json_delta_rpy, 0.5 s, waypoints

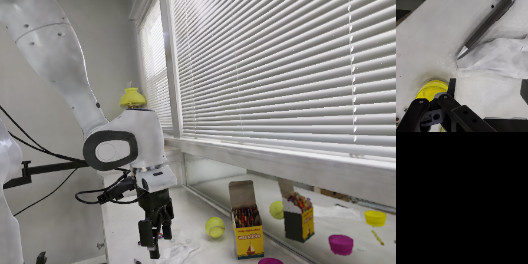R 314 112 76, 5 5 -100, 51 86 7, 79. Camera 259 -530 391, 26 96 -6, 96 -27 -9

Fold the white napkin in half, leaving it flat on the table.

{"arm": {"position": {"x": -1.4, "y": 2.5, "z": -64.0}, "rotation": {"roll": 0.2, "pitch": 1.1, "yaw": 2.0}}}
